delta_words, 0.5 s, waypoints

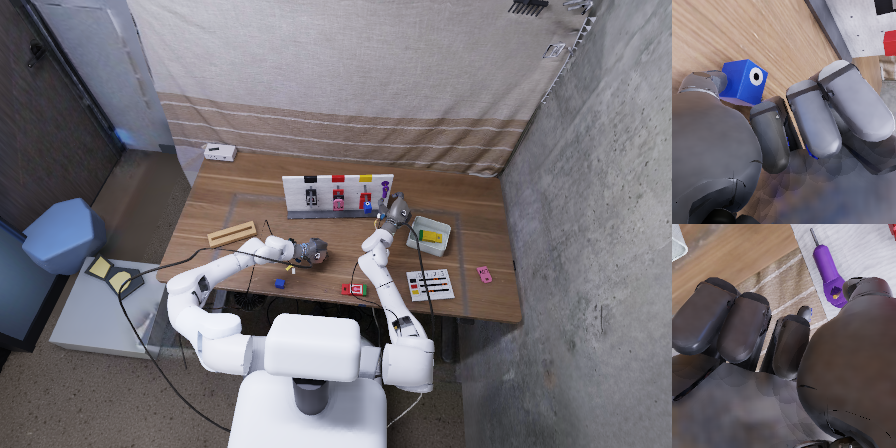R 230 1195 885, -24 47 85, -95 4 -30, 38, tips -24 -140 237, -20 -182 236, -4 -138 138, 19 -142 130, 32 -145 124. L -56 1373 738, -2 71 71, 100 0 3, 24, tips -47 151 227, -46 182 229, -18 138 131, 4 142 127, 23 145 123. Camera 1394, 1 84 54, 100 -2 0

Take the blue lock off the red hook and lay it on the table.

R right 0 tipaway 0 open 3t500499500i500501500 L left 1 down 3 near 2 tipaway 0 close 24i500500500l500500500
